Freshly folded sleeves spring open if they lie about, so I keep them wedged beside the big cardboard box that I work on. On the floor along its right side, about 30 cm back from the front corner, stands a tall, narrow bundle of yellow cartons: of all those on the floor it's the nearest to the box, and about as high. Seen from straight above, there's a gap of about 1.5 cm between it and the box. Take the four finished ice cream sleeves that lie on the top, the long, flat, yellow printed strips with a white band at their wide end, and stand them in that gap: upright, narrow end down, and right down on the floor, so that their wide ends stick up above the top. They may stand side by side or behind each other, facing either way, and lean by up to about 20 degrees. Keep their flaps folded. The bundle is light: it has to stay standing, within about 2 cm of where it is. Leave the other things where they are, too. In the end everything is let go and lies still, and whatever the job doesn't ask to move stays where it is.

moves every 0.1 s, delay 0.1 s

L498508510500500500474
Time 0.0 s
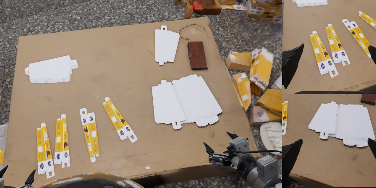C563 R567706311468558575592501539093e572672168 L405704286509558581599501488093e418651140

L497516519500500500474
L492530535498499500481
L488541546495497499494e453535546
L486541547486492499500e451539560
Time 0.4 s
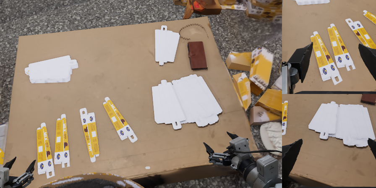C563 R567706311468558575592501539093e572672168 L402715299508560580600500490068e406658151

L487540540478487499500
L492530539478486499500
L489537532473486500500e407459612
L484544531469484500500e435472622
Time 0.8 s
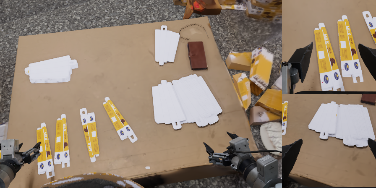C563 R567706311468558575592501539093e572672168 L401728314500579561599494509068e381660181

L477547532467482502500e460482627
L476541525474486503500e479486601
L477534518480489503500e490489576
L480517512490494503500e497493540
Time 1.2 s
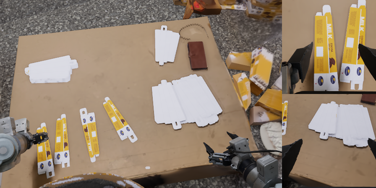C563 R567706311468558575592501539093e572672168 L396742323492594532596499527068e368656212

L492505505497498502500
hold
L502501500
hold
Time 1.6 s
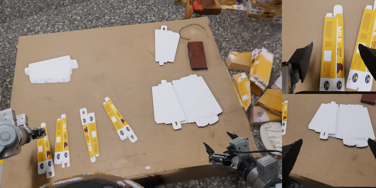C563 R567706311468558575592501539093e572672168 L394744324490595529596501528068e367655219

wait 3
L500509500
L500517500
L500527499501500499500e500499504
L500532498e499497506
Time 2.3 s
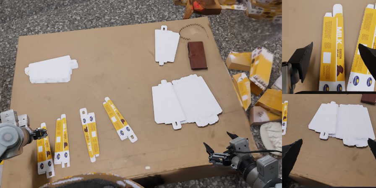C563 R567706311468558575592501539093e572672168 L395750325491595531596500528068e368656220

L497531497
L498528499
L500521499
L499517497e499496507
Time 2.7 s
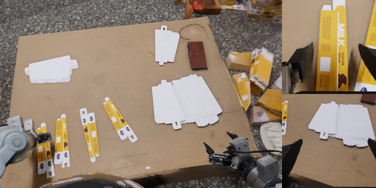C563 R567706311468558575592501539093e572672168 L394760324491595531596500528068e368657222

L499511499e497492508
L497506500
L497502501
hold
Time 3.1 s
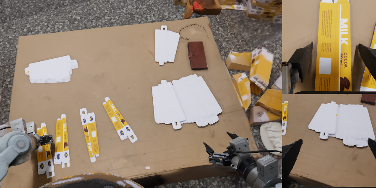C563 R567706311468558575592501539093e572672168 L394764324491595530596500528068e368656224

hold
hold
R500500500500500500460 L500500500500500500460
R500500500500500500460 L500500500500500500460
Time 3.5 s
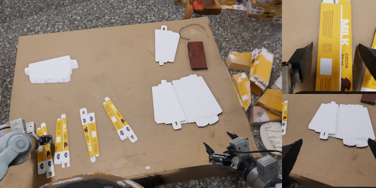C563 R567706311468558575592501539085e572672168 L394763325491595531596500528059e368656224

R500500500500500500460 L499501499500500500460
R500500500500500500468 L499501498500500500460
R500500500500500500480 L499501498500500500460
R500500500500500500489 L499501498500500500460
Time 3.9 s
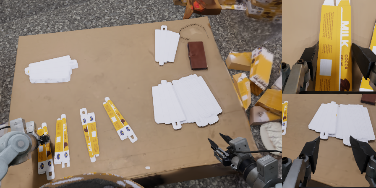C563 R567706311468558575592501539037e572672168 L394763325491595531596500528049e368656224

L499501498
L499501499
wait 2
L501489500
L504477501
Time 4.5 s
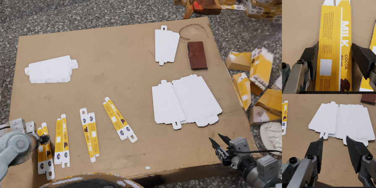C563 R567706311468558575592501539034e573671168 L393762323490595530596501528049e368656225

R492502504502498502500e516490497 L527466517
R483504508504497504500e520489498 L549460531
R471510512505494509500 L565464538502501498490e515514539
R461511518508492514500 L563470537e519513544
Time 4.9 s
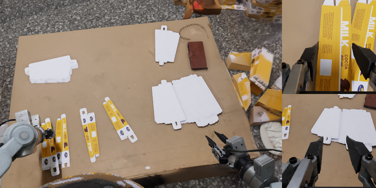C563 R560706314461552576590505543034e577670169 L407751331490595529596501529049e371659231

R460511521509493517500e511513517 L563475537502491492490
R462511520508494518500e513512518 L563478536502482484490
R464513518506495519500 L558479537502476481490
R463512520506497521500 L556480536501473479490
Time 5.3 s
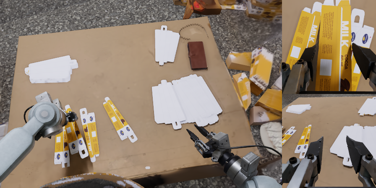C563 R544709322443529577582521553034e578676176 L432744344500596529585485550049e382667246

R462512523503500522500e496522525 L556482534501472478490
R461512524500501524500e498520526 L553483533501471478490
R458512525498502522500 L555485532500471478490
R458513527495505521500 L556486531500472478490
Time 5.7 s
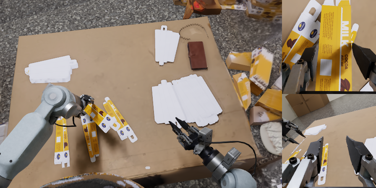C563 R528713332438509578572545552034e574685185 L454738357517593533549463579049e395675254

R458509529493506520500e480519522 L559486533501474479490
R459509530491507517500e486515522 L560486533501475480490
R464507528492505511500 L545489525501483486490
R468503527493504509500 L529492517500491492490
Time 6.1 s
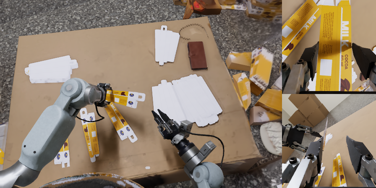C563 R512717343445504583564567539034e566693195 L476734369528587541510455589049e409682259

R473501533497502505500e498514531 L511494510500495496490
R473500538e509514540 L505493506e496494506
R479501531 L501493505e491492505
R483501523 L500493505
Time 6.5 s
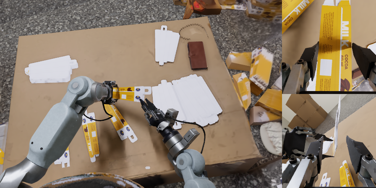C563 R502717356446504584561570536034e564698205 L478734371529586541504456590049e413683261

R492502512e508503515 L502493504
R497500505e511500508 L501493504
L502495503
L502496502
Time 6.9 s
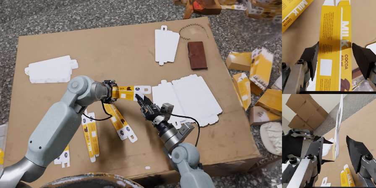C563 R500717359446504584561570536034e565699210 L478733371529586542504455589049e412682261

L501498501
hold
hold
hold
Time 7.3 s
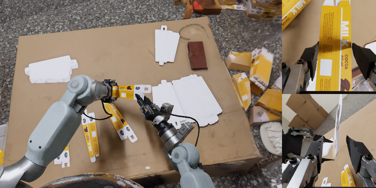C563 R500717359446504584561571536034e565699211 L478732372529586542504455589049e412682261

R500501501501500499466
R500501503503499498466
R500501502502499499476e515499508
R500501501500500500495e514498506
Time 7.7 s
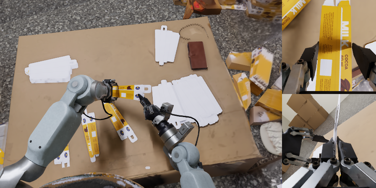C563 R501717360446503584562569537004e567699212 L478732372529586543504454589049e412682261

hold
hold
hold
hold
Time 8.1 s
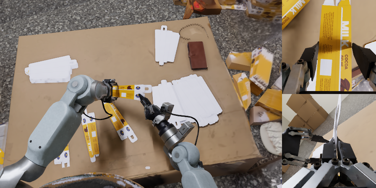C563 R501718360446504584562569537004e569699213 L478732372529586543504454589049e412682261

L500500499500500500522
L500499499500500500522
Re517497507 L500498499500500500519
Re522496509 L499498499500500500507
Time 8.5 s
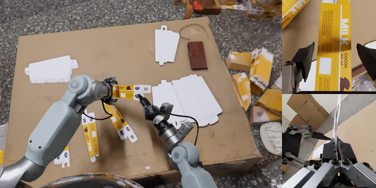C563 R500717360446503584561570537004e570698213 L479732371529586542504455589069e411681261

L495490495
L492481491500501501500e483492499
R512495505499500497497 L474478480501512507500e465482496
R522491509497500494497e530492510 L458480470502523514500
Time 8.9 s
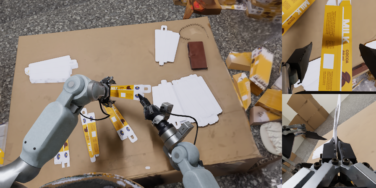C563 R501718360445505583563569537004e577697216 L474727366529587539513456589070e404678260

R542481519495501486497e541487515 L449490468501528517500
R553475524493501480497 L454498470501530518500
R560469529492502477497 L454505472501530519500
R559471528491501475497 L456508473501530519500e467470490
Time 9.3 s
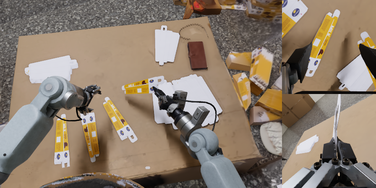C563 R521712369451529582580554528004e590692223 L454726352520594529559465572070e388667255

R558474529491501474497 L456509474501530518500e469470489
R560477530491501473497 L455511474500530518500
R559481530490501474497e564440560 L453515473500530518500
R562484531491501474497e577409564 L451517471500529518500
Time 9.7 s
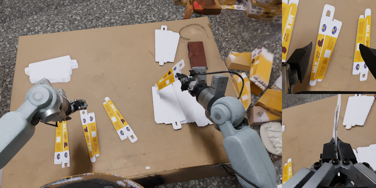C563 R544704380467557576594526521004e605679242 L435731341506597524592485537070e376657248

R568493530491501474497 L448523469500521513500e473473472
R569498529492502478497 L451528468500514508500e475473468
R571501529495502487497 L464525477499506505500
R574503528498502494497e514461510 L483520486
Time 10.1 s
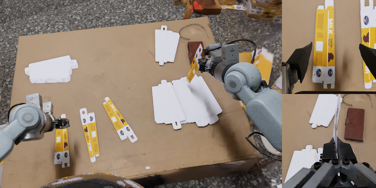C563 R567701393484570570598500521004e623652260 L415741330497597524599499516070e368649239

R576509527498503498497e508474505 L496511495
R576511527499503499498 L495504497e496487503
R578514526500504499498 Le496485506
R578516524500504499497
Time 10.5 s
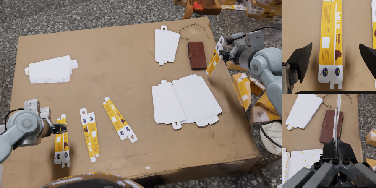C563 R593704405485571569598499522003e625644265 L414744328497597523599499516070e367647238

R569516518500503499498
R562515513500503499498
R553513508500503499498 Le497488506
R548510505500503500498 Le497485507
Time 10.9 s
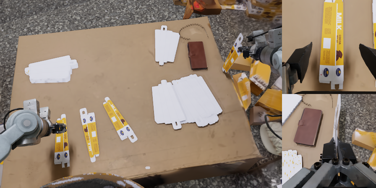C563 R613711411486571569598499521003e622644269 L415744328497597523599499516070e366645239

R532512502
R521515500501503499498
R510520499e499499503
R508524497e498500503 Le498487506
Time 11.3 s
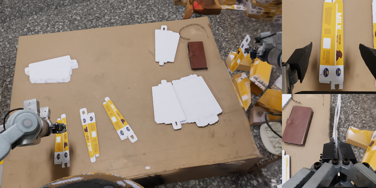C563 R618716413486570570598500520003e621645272 L414744328497597523599499516070e366642240

R511516496 Le498488506
R511514493498502498497
R511514491497502498497
R511514491497501498497
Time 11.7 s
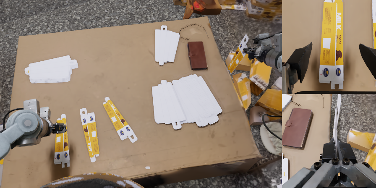C563 R618716414486568572598500520004e620645273 L414744329497597524599499516070e365640241

R511513491497501498497
R511513491497502498497
R511514491497502498497
R511514491497501498497
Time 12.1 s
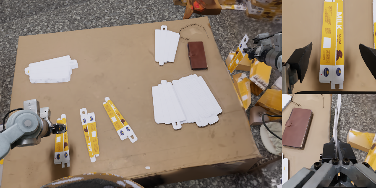C563 R618716414486569571598500520004e620645273 L414744328497597523599499516070e365639241

R511513490497501498497
R511513490497502498497
R511514490497502498497
R511514490497501498497
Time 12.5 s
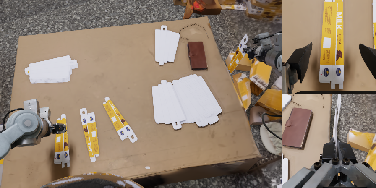C563 R618716414486569571598500520004e620645273 L414744328497597523599499516070e365639241

R511513490497501498497
R511513490497502498497
R511514490497502498497
R511514490498501499497
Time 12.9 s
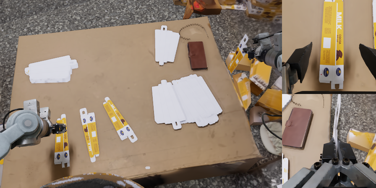C563 R618716414486569571598500520004e620645273 L414744328497597523599499516070e365639241

R511513490498501499497
R512513490497502498497
R512514490497502498498
R512514490497502498498
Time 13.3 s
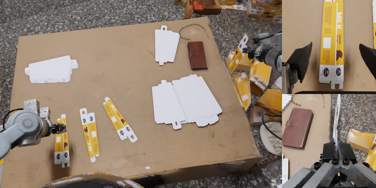C563 R618716414486569571598500520003e620645273 L414744328497597523599499516070e365639241

R512513490497502498498
R512513490497502498498
R511505490497501498498
R512496490497501498498
R512491491498502499498
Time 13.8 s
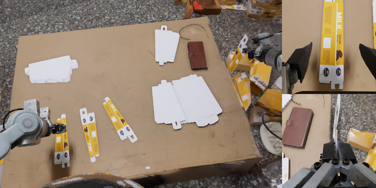C563 R618716413486570570598500520003e621644273 L414744328497597523599499516070e365639241

R512487495
R510491498
R510498499
R510506499
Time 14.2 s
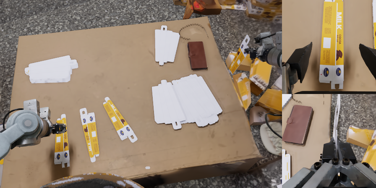C563 R618714412486571569598500520003e621643272 L414744328497597523599499516070e365639241

R510512499
R510517497e500498502
R510517497e500497502
R511515494
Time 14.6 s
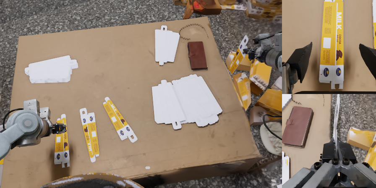C563 R618716414486569571598500520003e621643273 L414744328497597523599499516070e365639241

R511513492498501498498
R510513491497501498498
R511513491497501498498
R511513491497502498498
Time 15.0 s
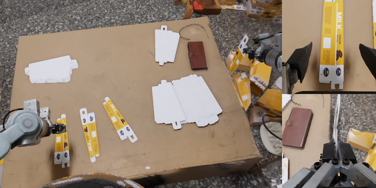C563 R618717414486569571598500520003e621643273 L414744328497597523599499516070e365639241

R510510492498502498498
R509505495
R508497500
R506498500
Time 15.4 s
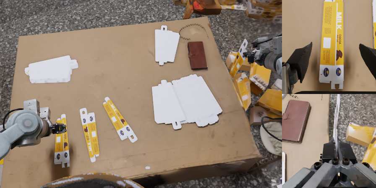C563 R620721412487571569598499519003e621643273 L414744328497597523599499516070e365639241

R503499500
R502498500
hold
hold
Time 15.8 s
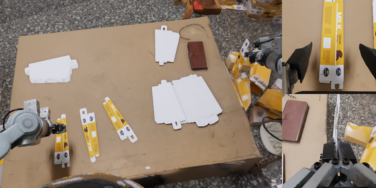C563 R621720411488571569598498519003e621643272 L414744328497597523599499516070e365640241

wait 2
R498509496502499501498 L500508500
R496518492504499501498 L500515500
R499535484 L500523498
R500543481 L501527498
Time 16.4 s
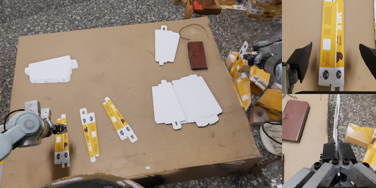C563 R620726409487568572598498519003e621646271 L414748329497597524599499516070e366641242

R502551479499499501498 L500528498
R503555479 L499527498e505504509
R505552486 L499523499e504501509
R504547494499500501498 L499519500
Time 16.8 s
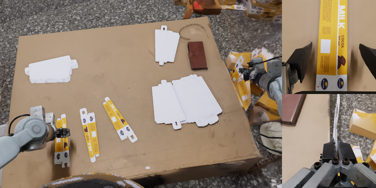C563 R621746403485568572598499521003e618652270 L415759328497597523599499516070e368644245

R503535498 L499514501
R505527499 L499512499
R504515501499500501498e486513508 L500509499
R503510500 L501507500
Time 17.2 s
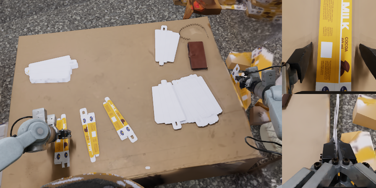C563 R621758402483568571598501522003e612659275 L414763329497597524599499516070e369644247

R504503501 L501504499e501496505
R502502500 L500503498e500495504
hold
hold
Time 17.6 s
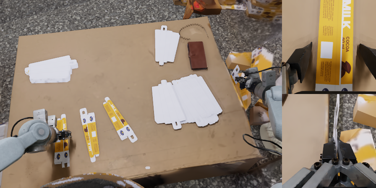C563 R622758402484568571598502521003e610660276 L414764328497597523599499516070e369644247

hold
R499501500500500500531 L501500501500500500460
R500501500500500500531 L501500501500500500460
R500500500500500500525 L501501499500500500460
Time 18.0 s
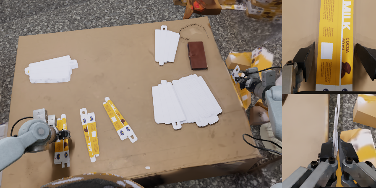C563 R622758402484568571598502521024e610660276 L414763329497597524599499516052e369644248

R500500500500500500509 L501502498500500500460
L501502498500500500460
L501502498500501500460
L500501498
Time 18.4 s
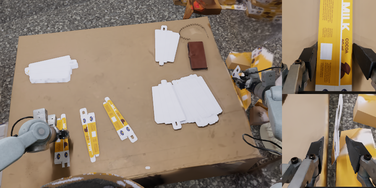C563 R622759402484568571598502521032e610660275 L414763329497597524599499516052e369644248

L500501497
R502491491 L503489498
R504483483 L506477499
R498469470503499504500 L528465512
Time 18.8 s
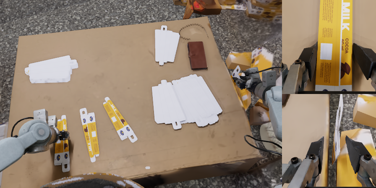C563 R624755399484568571598501520032e615657270 L415760327497597523599500516052e370643249

R488458464505498509500 L549460521
R471461459508496514500 L566464525
R459465460512496519500 L564469524
R451478456512495522500e513490462 L564473524501494493490
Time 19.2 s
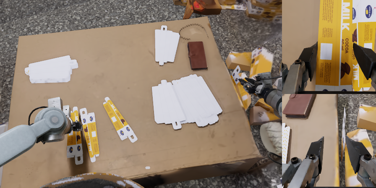C563 R613736383467550580594522525032e628648251 L441746336499597523598497517052e377646260

R453481457512495522500e506500468 L565474525500487488490
R456482460513497523500 L560477526500480483490e523524514
R455482461513497523500 L562478525500476478490e522530505
R451485460512497522500 L558483521499474476490
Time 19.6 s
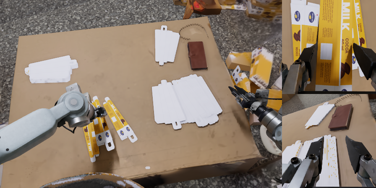C563 R597727370452523585583543535032e630648241 L465738344515596524588476541052e385652267

R450485460511497521500 L557483521499474476490
R448485461508497515500 L555483520499474477490
R448485463505499509500e499503473 L554484519499474477490e528542489
R445482465502499504500e502495474 L556485520499474476490e535550484
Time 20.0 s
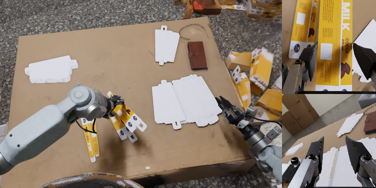C563 R578721355447502585572554544032e629652233 L488731353536587533554452569052e395665266

R443482465 L558486519499474475490
R441481468 L560484521499475477490
R439482470e498501479 L563484521499477478490e559541487
R443486482e490517476 L547488515499485485490e550531489
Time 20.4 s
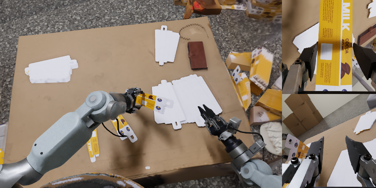C563 R555714342447501584572554545032e629651226 L513725362549573548508441581052e411681262

R451488496 L528495509499491491490
R463491519 L507496510500494497490
R469495533e479538503 L501499503
R480496533e479534503 L497499502
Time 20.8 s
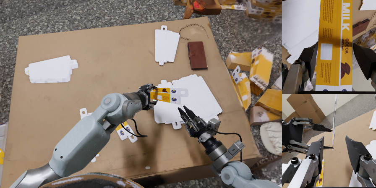C563 R538712346446501584571555545032e624659222 L521724364550570551497442582052e422687260

R488497525 L497499502
R495499514 L498499502
R498500504 L498499502
R500502500 L498499502
